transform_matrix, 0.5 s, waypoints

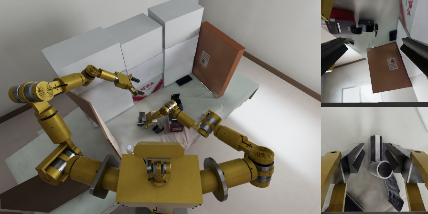R 469 166 46, 22 50 -84, 94 13 32, 38. L 562 139 382, 35 -56 -75, 92 35 17, 90. Camera -193 -15 1255, 56 2 -83, 2 -100 -1
right matrix: -0.266 0.940 0.215 0.469 0.857 0.128 0.500 0.166 0.442 0.318 -0.839 0.046; gripper: 0.038
left matrix: -0.169 0.922 0.349 0.562 0.747 0.351 -0.565 0.139 -0.643 0.165 -0.748 0.382; gripper: 0.090

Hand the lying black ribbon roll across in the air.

right matrix: -0.266 0.940 0.215 0.470 0.857 0.129 0.499 0.169 0.441 0.317 -0.839 0.042
left matrix: -0.170 0.922 0.349 0.562 0.747 0.351 -0.565 0.139 -0.643 0.165 -0.748 0.382; gripper: 0.091
